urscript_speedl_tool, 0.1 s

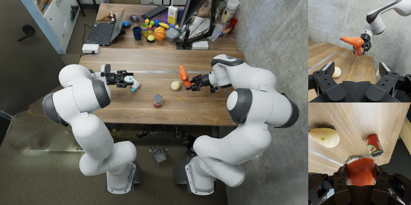R 240 958 630, -79 61 10, -27 -20 -94, 47. L -131 867 620, 99 8 9, 11 -27 -96, 85. Camera 1156, 0 89 46, 100 -1 0

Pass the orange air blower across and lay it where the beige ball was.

speedl(in_tool([0.056, -0.032, -0.041, 0.06, 0.22, 0.03]), a=5) # right
rq_move(233) # right
speedl(in_tool([-0.001, 0.002, 0.003, 0.00, 0.00, 0.00]), a=5) # left
rq_move(1) # left
